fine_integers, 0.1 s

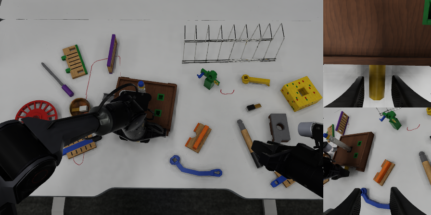R 197 -224 214, 62 48 -62, 10 -83 -55, 33. L 283 69 26, 11 -2 -99, -13 -99 0, 30. Camera -7 -10 853, 42 1 -91, 2 -100 -1
19659,-22365,21419,-24051,1341,-8768,3251,28290,6857,2586,31216,-2019,1704,2989

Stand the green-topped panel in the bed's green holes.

19649,-22387,21410,-24060,1337,-8772,3358,28491,7337,6776,31146,-1843,1922,3076
